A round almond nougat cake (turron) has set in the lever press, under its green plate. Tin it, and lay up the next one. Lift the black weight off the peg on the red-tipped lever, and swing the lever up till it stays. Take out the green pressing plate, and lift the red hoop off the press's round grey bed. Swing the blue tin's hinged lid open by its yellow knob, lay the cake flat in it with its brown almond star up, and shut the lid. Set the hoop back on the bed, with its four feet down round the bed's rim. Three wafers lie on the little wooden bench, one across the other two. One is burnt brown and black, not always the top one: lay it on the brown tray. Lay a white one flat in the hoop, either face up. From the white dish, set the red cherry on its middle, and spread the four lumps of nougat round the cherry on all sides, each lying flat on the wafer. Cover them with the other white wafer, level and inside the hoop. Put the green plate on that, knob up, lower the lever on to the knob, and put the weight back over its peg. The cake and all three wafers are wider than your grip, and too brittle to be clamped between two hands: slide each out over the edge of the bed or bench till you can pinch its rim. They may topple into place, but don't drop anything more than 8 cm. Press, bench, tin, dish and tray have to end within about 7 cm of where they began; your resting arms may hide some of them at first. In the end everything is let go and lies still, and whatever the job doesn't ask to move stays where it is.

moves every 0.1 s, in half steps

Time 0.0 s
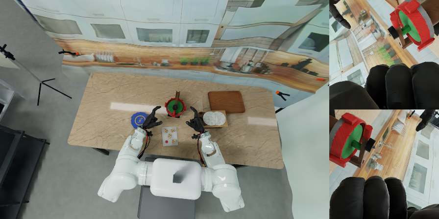C567 R536775353405491530471489405094e591767229 L495777354600501508492508599091e424767243

R506502499501500488492 L509502509505506508500
R512502501504498476492 L516506521508512515500
R516500500507498467495 L519504528512518523492
R514500501506498463500 L519502528517522527492
R512498501506496461500 L519500528517524529493
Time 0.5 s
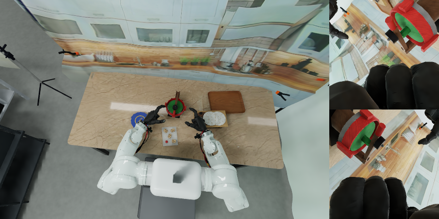C567 R538776353405511529471499404084e595765230 L498779358599515496504500600083e422768251

R512498499508494461500 L519500530517524529500
R512496501508494463493 L519498530517524529495
R512498501508496463493 L519500530517524529500
R512496501510494463495 L519498530517522529494
R510498501508492463500 L519498532517522529500
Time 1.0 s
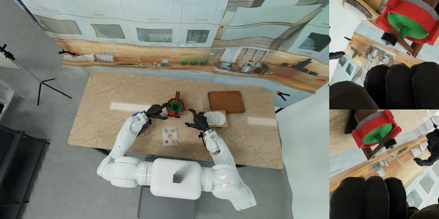C567 R541777353414543526479516404075e604761232 L504780365587544479529490595072e419766270

R512498501510492463500 L521496530517524529495
R510496501510492463500 L519496532517524529500
R510500499510492463493 L519496532517522529495
R508498499510490463493 L519494532517522529500
R508500499511490465495 L523492530517524527494
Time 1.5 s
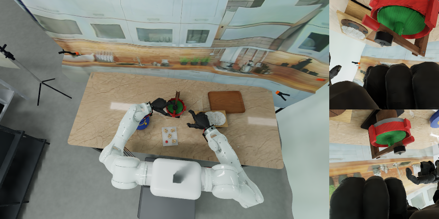C567 R544777353431568526494530405066e612756236 L509781372567568470551488585062e421762288

R508498501513490465500 L523492530517524527500
R510500499511490465500 L523494530517522527495
R510498499511488465500 L523492532517522527500
R508500499513488465494 L525494530517524529500
R506500499511488469494 L523494530517522527500
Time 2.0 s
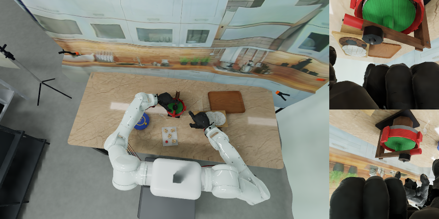C567 R547778353453584528514539409059e618751239 L514781378540586470570492571055e428756303

R502500498506492481500 L516492521510514515500
R502498500505496489500 L513498515507512513500e509470535
R502500498503496492500 L511508513508514517500e507468535
R502500500503496492500 L508506515510514517500
R500500500501496494500 L507500511507508509500
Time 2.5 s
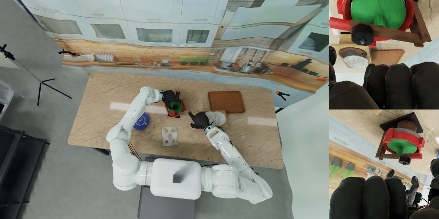C567 R548778353460587530521540411058e619749241 L516782382526593472578497562055e431750312

R498500498502498496500 L507504505505506506500
R500500498501498494500 L504512502505506508500e497482514
R500500498501498494500 L504514502505506508500e496478517
R502500500 L498512504505506510500
L496506504503502506500
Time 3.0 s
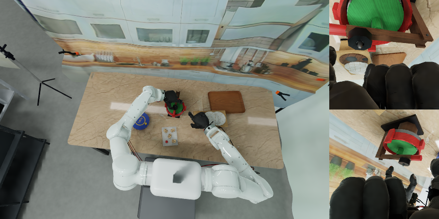C567 R548778353463588530523541412058e620748241 L518785382518595475582500558055e432747315

hold
hold
hold
R504500500505494491500 L502516502500502500500
R506502499509490485500 L502530502
R510504499512486479493 L502538500
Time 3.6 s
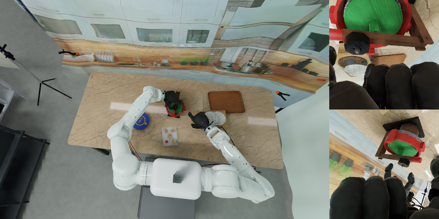C567 R549778353467589532529542414058e621747242 L518787383518595476582499557055e433747315

R510504499516484474493 L502542496e498494504
R510504501515484472500 L502532496e495488507
R508504499515482472500 L494522501
R510502499515482472500 L496506504500500500469
R512504499515484470500 L496504502500502500469
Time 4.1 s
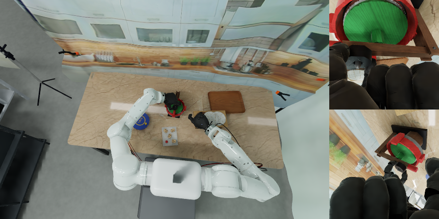C567 R551778353483589542552544427051e625741244 L518794383518595475582500557035e433746316

R510502501515484472494 L500500500500502500490
R506502499516484474494 L498502500500500502491e491484507
R506502499510488483500 L498484500500500502491e485478510
R504502498505494491500 L496472500
R504500500503498494500 L498464502
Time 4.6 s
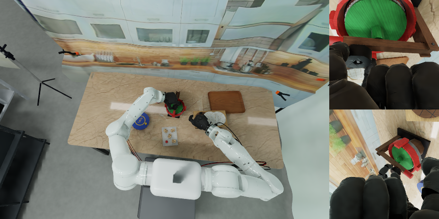C567 R553779353495586550568540439045e627737246 L518791382516595474583501556035e431743317

L500474502
R500500500502498498500 L500478504
R500502500502498496500 L500480502e487480507
L500478502e485476508
R500500500502498498500 L498480502
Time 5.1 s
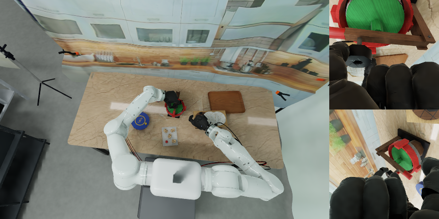C567 R553779353497586551570539440045e628737246 L518786383517595474583501556035e429740318

R500500500502496496500 L500480502
L500482502
L500486502
L500490504
L502494504
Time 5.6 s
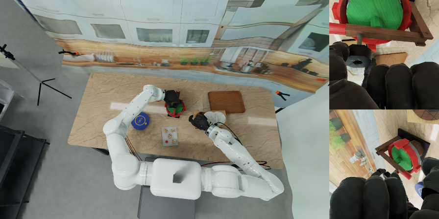C567 R553779353497586552571538441045e628737246 L518784383516595475583501556035e429739319

L502494502
L502494502e494490503
L502494502
hold
hold
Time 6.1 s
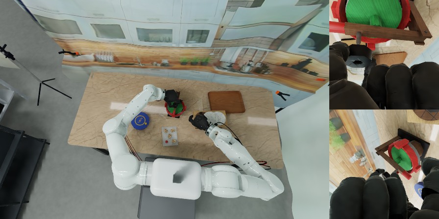C567 R553779353497586552571538441045e627737246 L518783383517595475583500556035e428738319

hold
R484506504507498493500 L486490497
R469514507513496489500 L472482497
R456516506515494487500 L447492495
R455516508516492482500 L433504490
R462510506513494489500 L443512491
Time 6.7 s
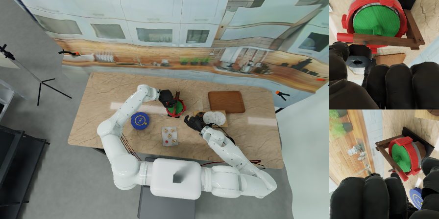C567 R546783354506578562579534450045e623744249 L508782381517595475583500556035e421736316

R464510505513496489494 L447524489
R465512507517494484494 L444532483e461492476
R462512504513494489500 L444536483e462490478
R464512503513494487500 L450548483
R462514504515494485500 L458554478
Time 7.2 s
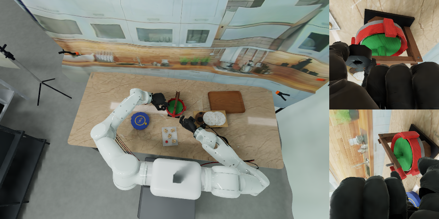C567 R539785356512569572586529457039e619750251 L497788379517595476583499556035e414735311

R464512501513494487500 L461556476
R462512502513494487500 L470560477
R460514504517494484500 L480568476
R462514502513494487500 L484566475e495504492
R462512500513494487500 L492566479e502504498
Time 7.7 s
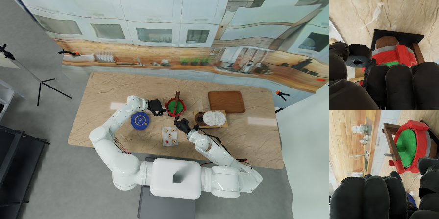C567 R529789356517555582592521467039e614756255 L490805373518595475583499556035e412739307

R462510502517494484500 L496570482
R464512499513494487500 L504564482
R464514501513494487495 L510566479
R464512503515496487495 L511564485
R466512501513496489500 L511558487
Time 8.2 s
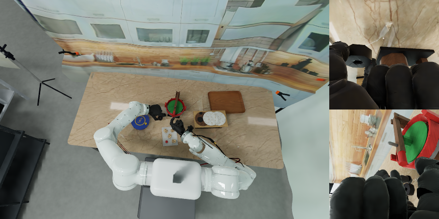C567 R522792357520541589596512473034e609760259 L490818371517595476583500556035e415743307

R476506500507496493500 L507538489
R478506504509496491500e497496534 L505530493
R475508510513496487500e496494545 L504530496
R475508510513494487500 L503530494
R479506508509496491500 L503524494
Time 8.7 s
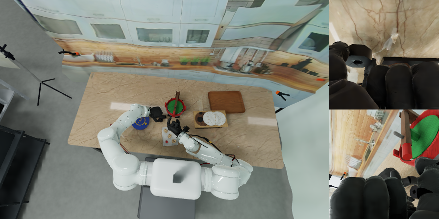C567 R516795358520530593598504478034e607760266 L491827370517595475583500556035e419746307

R487504509506498495500 L504520496
R493504513504498498500e504486538 L502516496
R498502516506498495500e508480543 L502516496
R500500518507498493500 L502516498e509498509
R497500514506498495500 L502514496e509496509
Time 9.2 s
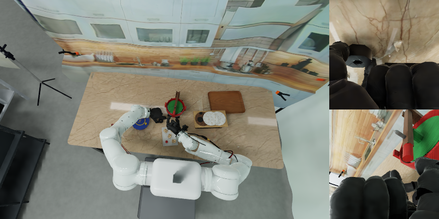C567 R515796361520525595598500480034e607758272 L491831369517595475582500557035e421747308

R497500506 L502508498
R496498502e502492516 L502502500
R496498500e503492514
R498496502
hold
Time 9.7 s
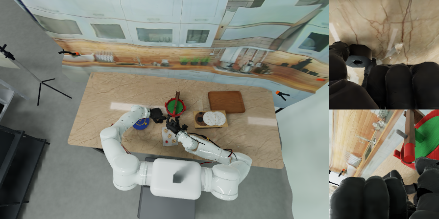C567 R514796362519524595598499480034e607757275 L491831369517595475583500556035e421746309

hold
hold
R504502518500500502500 L502500500500500498517
R507506531 L500500500500500498517
R510506541 L500500500500500500509
R508506541e493488533
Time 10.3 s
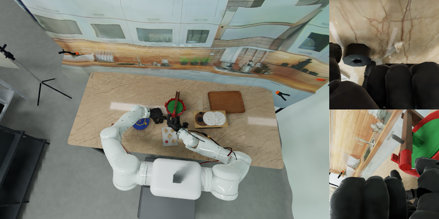C567 R516798368519525595598500480034e606757277 L492831369518595475583500556046e421746309

R505504534e497486532 L498476500
R500502522 L498452500
R497500510500500502473 L494446505
R496500502500500502473 L492454503502498500500
R496500498500500500493 L486462503502492502500
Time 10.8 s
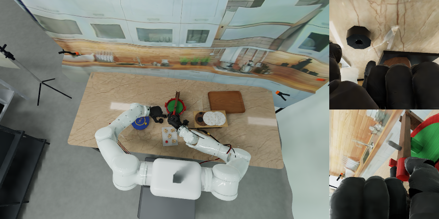C567 R517799372519525595598501480016e606755281 L491821370518595475582500558046e415743307

R498500498500500500493e503490514 L482464504502490502500
R498486500492500503493e510482517 L478468502500490500500
R496474500486498503490 L476472500500490500500
R498456504478498504490 L472474503502490502500
R499444506473498507490 L472474503502492502500
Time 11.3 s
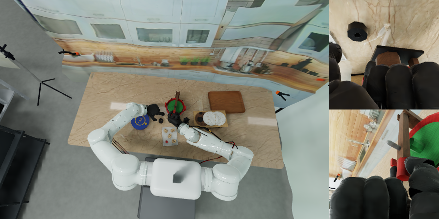C567 R517794372519538590598501480016e608751283 L486813371519596478576500564046e408738303

R499434512473500507490 L472474503500492502500
R502432516473500507490 L470474505500490502500
R502430524473500507490 L473472507502490500500
R503428528473500507490 L473472509502490500500
R504426538475500506490 L481472510500490502496
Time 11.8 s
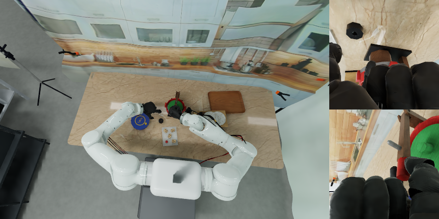C567 R518780375515564575598500480015e609745289 L480806372520596480571500571046e403735300

R506426544475500506490 L489470513500490502500
R509428551475502506490 L504468516502490502500
R510430559476502506490 L514472517502490502500
R508450545486502503490 L513480509
R509458549486502503490 L513482509502496500500
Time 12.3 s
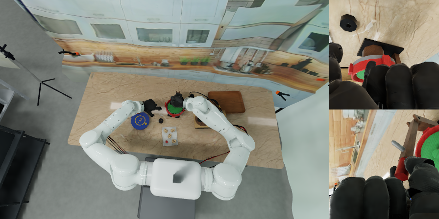C567 R519766386512580559598501480015e605738300 L481801375520596482565501576045e401733299

R509460553480500504490e483438550 L513480511502494500500
R512460557484502504490e485430548 L515478509
R516464561488502499490 L513476509502494500500
R517468567486502499490 L511474511502492500500
R514472563486502501490 L509476507
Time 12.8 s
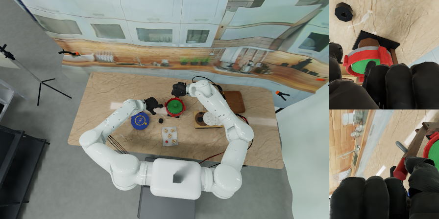C567 R522759398508588547598502480015e599726310 L485796377521596484561500579045e401732300

R514482559490502501490e467436535 L503478508502494500500
R513488553494502499490e469436531 L501478508500494500500
R515490547498502496490 L499480506500496502500
R510492537496502496490 L499484508
R509494529 L499488506502496500500
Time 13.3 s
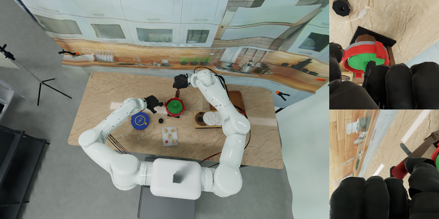C567 R524756410507591541598501480015e591714317 L485791379521597485558500582045e401731300

R506496525 L498488504
R506498522 L498488502
R506498520e483472508 L496488504
R506498518e483470508 L496488504
R508498517500500498490 L496488504500498500500
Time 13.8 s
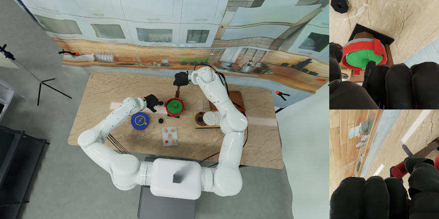C567 R525756414507591540598501479015e586710319 L485789379521597485557500582045e401730300

R506498518 L498488504
R506498516 L498490504
R505498510 L498494502
R502498504 L498498502
R502498504
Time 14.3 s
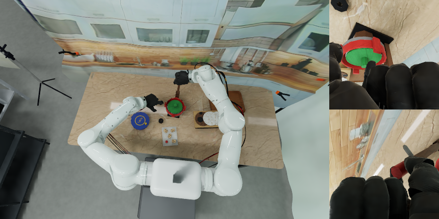C567 R525756416507592539598501479015e583709320 L485787380521597485557500582045e401730300

R502498504
R502498502
hold
hold
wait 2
R502498502500500500522 L518502504
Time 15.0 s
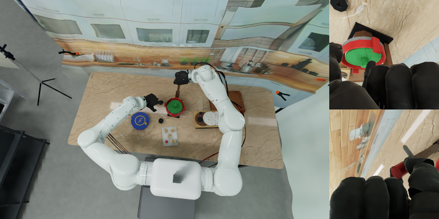C567 R525756416508591540598501479015e583709320 L485787380522597485556500583045e401730300

R502498502500500500522 L539506510
R500498502500500500514 L564506514
R496502498 L574508515
R496504498 L570504513
R497486490 L568504514
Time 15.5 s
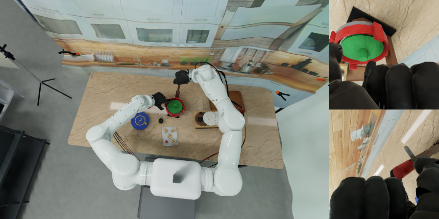C567 R526755417508591540598501479031e583708320 L498789384521597485556500583045e409734307

R496470484 L570504517500500500500
R496458484e524470494 L574502515
R506464479e531470489 L568506514
R520476476 L555510511
R520484476498500498500 L543512508
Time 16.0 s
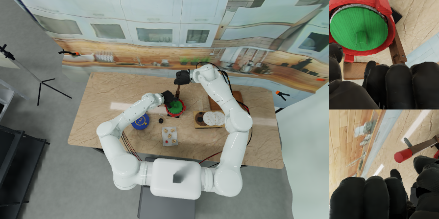C567 R527748411508592539598501479031e590704318 L514790388522597486556500583045e420738314

R512486481 L535510507
R511486487 L526508503e525514506
R511496489e515482492 L518510502e516514500
R511504493e511480493 L514512499
R518510496498500496500 L510514497
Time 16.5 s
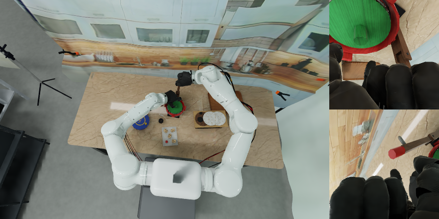C567 R529747408507592538598501480031e595701316 L519792390521597486556500583045e425740316

R516510494 L510514497
R514508495 L508516497
R512510495 L508516497
R508508497 L506510497
R504504498e504490498 L504506498
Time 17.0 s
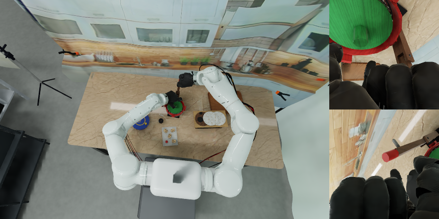C567 R531749407507592537598501480031e596701315 L520794390521597486556500583045e427741316

Re502490498 L504504498
R504500502 L504504496
L504504496
L502504496
L502502496
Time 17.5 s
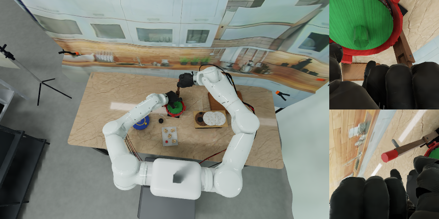C567 R531749407508592538598500480031e596700315 L520794390521597486556500583045e427741316

hold
hold
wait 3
L498516502
L498530504
L500538500
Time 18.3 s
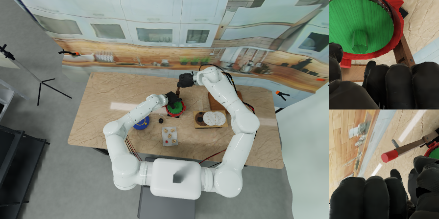C567 R531749407508592537598500480031e596700315 L520798390522597486556500583045e428742316

L502536498
L502528498
L502518498
L502508498500500500465
L502502500500500500465
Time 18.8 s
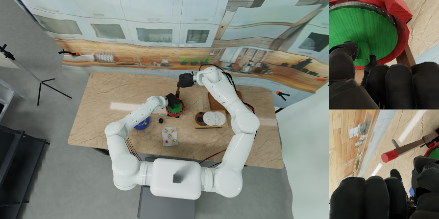C567 R531749407508592537598500480031e596700315 L520803390521597486556500583021e429743316

L502500500500500500490
L500500500500500500492
L500500500500500500492
L500500500500500500492
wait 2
L500478500
L500456500
L501440506
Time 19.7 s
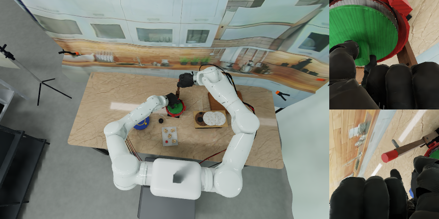C567 R531749407508592538598500480031e596700315 L520799389521597485556501583019e428742316

L501440508
L499462506
L499482506
L498494504
L498494502
L498494502
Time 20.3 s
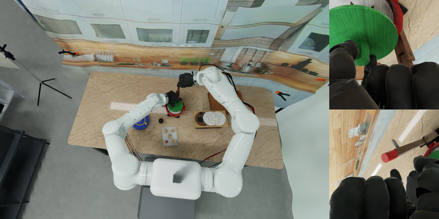C567 R531749407508592538598500480031e596700315 L520793389521597486556500583019e426741316

L500494504
L500496504
hold
hold
hold
R503518492498500502500 L493480491
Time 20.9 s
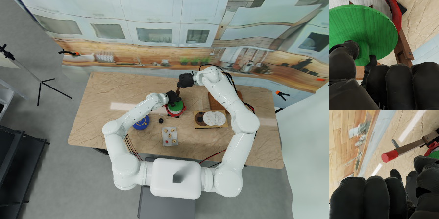C567 R531749407507592538598501480031e597701315 L520792389521597485556500583019e425740316

R506536483 L484462479
R510544479496502500500 L464470465
R508540479 L453486452
R506536481496500500500 L446502445
R506536481e510500495 L448510445
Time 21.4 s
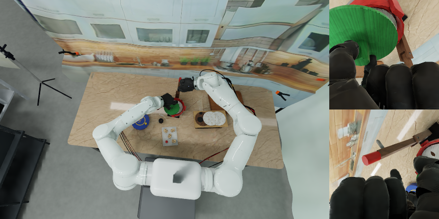C567 R533757403507593536598501479031e600704313 L512786381522597486556499583019e415738310

R506536483e510498495 L448518445
R510536483498500496500 L448520441
R507522489 L466516461
R505524487496500500500 L466518463
R505528485 L459522454
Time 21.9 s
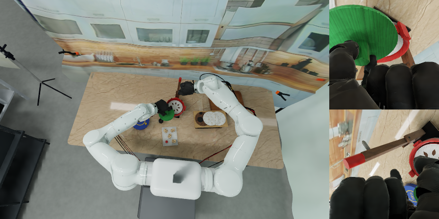C567 R534764399507594534598501479031e602704312 L502790368522597486556499583019e404735300

R506536481 L448530445
R505524487 L466524461
R507524487496500500496 L468526461
R507528485 L461528454
R508536479 L450538443
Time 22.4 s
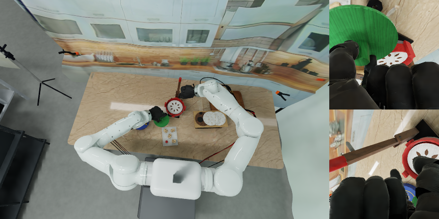C567 R535771396506595532598501479030e604707310 L492795358522597487556499583019e396731291

R505524485498500498500 L466526461e478490464
R507524487496500500500 L468528461e483490466
R507528485 L463530453500500498490
R508536479496500500500 L452540442
R505524485 L468530459
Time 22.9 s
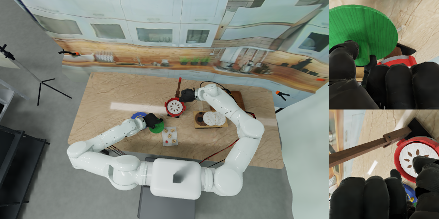C567 R536777392505595530598501479030e606709309 L484801348523596487556498583019e391727282

R507524487 L470532463
R506528483498500500500 L466536457
R508536479 L454550444
R507524487 L470534461
R507524485496500498500 L472538464
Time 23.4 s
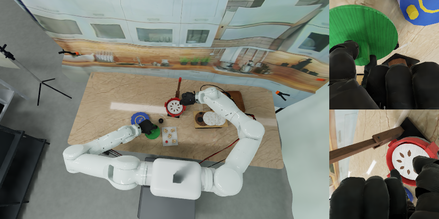C567 R537782389505596529598501479030e608711308 L477808340523596486556499583019e388723278

R506528483 L468546463
R506532481 L461556454
R505524487498502500500 L473540466
R505526489496502500500 L484536477
R505528489 L489536485
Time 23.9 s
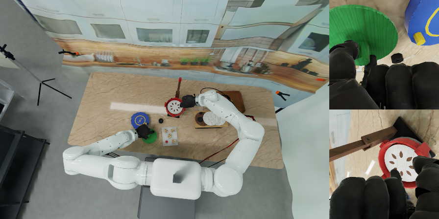C567 R538789386505596527598501479030e609714307 L470818334522597487556498583019e388724276

R505530489 L492536483500500500490
R503524490 L495530486
R503518494498500500500 L497522486
R502516496 L499518492
R502516498 L501516494
